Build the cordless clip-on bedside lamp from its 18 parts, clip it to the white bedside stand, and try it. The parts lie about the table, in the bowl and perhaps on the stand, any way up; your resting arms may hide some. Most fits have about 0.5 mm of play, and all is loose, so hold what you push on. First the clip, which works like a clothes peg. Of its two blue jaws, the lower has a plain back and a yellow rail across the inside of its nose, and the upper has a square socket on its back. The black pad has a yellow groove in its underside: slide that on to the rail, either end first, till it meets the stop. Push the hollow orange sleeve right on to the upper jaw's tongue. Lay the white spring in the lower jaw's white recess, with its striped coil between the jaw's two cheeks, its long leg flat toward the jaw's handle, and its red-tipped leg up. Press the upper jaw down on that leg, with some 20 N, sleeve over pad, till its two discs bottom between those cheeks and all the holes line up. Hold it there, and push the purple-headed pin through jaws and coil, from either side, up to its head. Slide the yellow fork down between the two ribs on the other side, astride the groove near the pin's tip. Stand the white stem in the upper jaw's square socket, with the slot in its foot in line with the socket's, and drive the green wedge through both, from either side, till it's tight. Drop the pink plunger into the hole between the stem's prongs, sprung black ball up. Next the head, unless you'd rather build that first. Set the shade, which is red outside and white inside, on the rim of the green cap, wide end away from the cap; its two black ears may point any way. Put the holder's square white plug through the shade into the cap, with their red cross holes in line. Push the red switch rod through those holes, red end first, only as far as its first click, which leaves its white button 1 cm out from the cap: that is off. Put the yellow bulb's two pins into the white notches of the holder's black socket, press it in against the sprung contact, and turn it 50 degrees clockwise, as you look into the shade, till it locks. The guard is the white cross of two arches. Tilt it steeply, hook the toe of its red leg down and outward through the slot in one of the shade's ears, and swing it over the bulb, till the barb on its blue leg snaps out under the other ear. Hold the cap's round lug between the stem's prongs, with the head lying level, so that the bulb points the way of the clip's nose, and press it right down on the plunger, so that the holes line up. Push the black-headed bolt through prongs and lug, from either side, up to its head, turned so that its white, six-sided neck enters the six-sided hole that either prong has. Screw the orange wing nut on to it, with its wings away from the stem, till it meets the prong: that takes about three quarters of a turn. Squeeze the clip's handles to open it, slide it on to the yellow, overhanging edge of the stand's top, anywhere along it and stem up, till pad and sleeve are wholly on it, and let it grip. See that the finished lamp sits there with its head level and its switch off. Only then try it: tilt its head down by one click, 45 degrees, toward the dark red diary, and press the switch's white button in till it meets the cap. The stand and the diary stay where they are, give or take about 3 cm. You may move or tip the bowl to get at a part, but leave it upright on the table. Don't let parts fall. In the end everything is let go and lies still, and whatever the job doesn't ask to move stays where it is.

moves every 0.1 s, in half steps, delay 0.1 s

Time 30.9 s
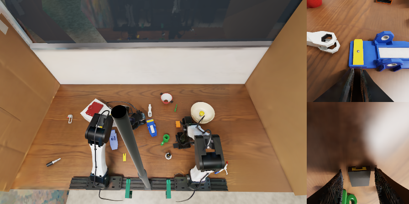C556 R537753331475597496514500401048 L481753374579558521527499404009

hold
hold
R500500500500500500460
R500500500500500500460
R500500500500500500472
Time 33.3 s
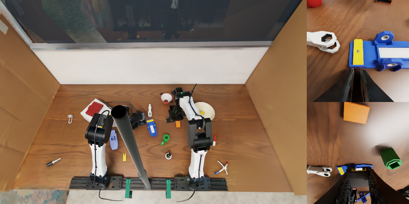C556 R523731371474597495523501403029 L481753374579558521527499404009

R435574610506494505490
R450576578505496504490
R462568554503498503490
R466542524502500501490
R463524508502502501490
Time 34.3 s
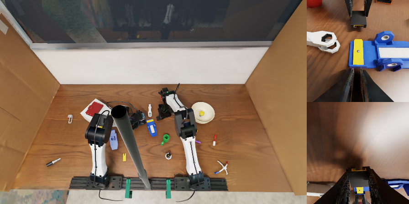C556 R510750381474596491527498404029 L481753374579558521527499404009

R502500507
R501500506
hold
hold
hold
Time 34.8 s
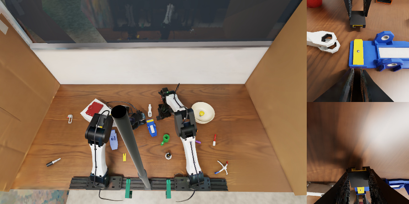C556 R510750382474596491526499404029 L481753374579558521527499404009

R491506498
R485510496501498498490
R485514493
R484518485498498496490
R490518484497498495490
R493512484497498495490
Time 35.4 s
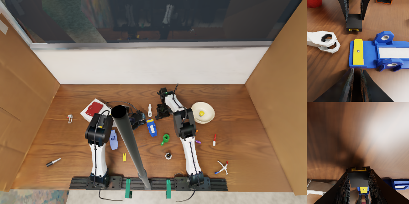C556 R507751382474596493527501404029 L481753374579558521527499404009

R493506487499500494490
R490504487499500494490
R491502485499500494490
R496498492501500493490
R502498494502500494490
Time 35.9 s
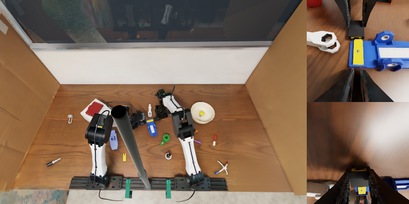C556 R504752381474596493527500404029 L481753374579558521527499404009

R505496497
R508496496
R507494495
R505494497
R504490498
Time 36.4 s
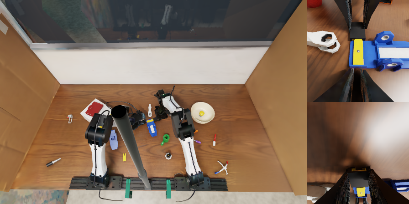C556 R504753380475597492527499404029 L481753374579558521527499404009

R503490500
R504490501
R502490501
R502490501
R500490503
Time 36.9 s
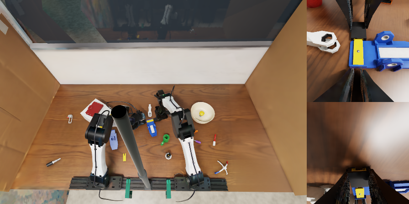C556 R505753380477597493527499404029 L481753374579558521527499404009

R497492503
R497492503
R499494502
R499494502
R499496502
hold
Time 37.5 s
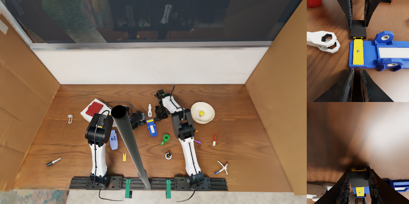C556 R505752380477597494527500404029 L481753374579558521527499404009

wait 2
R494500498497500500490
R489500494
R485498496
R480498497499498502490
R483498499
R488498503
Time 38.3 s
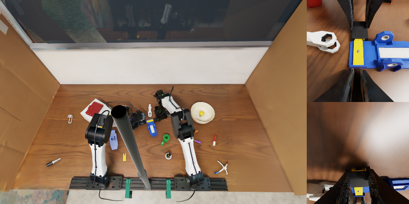C556 R504752379477597492528499404029 L481753374579558521527499404009

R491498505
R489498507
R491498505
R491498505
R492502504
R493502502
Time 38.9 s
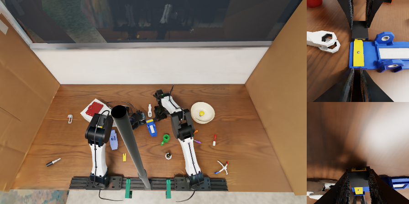C556 R503751379477597493527499404029 L481753374579558521527499404009

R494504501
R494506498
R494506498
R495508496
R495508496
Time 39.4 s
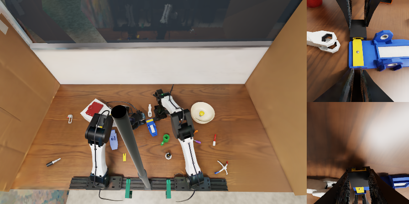C556 R503751380477597494527500404029 L481753374579558521527499404009

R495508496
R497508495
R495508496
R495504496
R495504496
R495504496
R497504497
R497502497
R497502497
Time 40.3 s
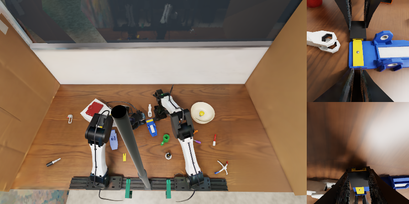C556 R501752379475597492529499404029 L481753374579558521527499404009

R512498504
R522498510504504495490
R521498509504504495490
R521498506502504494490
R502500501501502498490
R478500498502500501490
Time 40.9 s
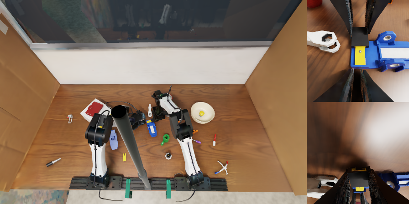C556 R500752378474596491529499404029 L481753374579558521527499404009

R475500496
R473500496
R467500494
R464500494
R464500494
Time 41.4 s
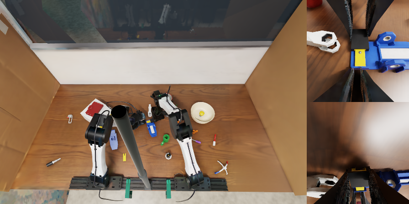C556 R497752378475596491528498404029 L481753374579558521527499404009

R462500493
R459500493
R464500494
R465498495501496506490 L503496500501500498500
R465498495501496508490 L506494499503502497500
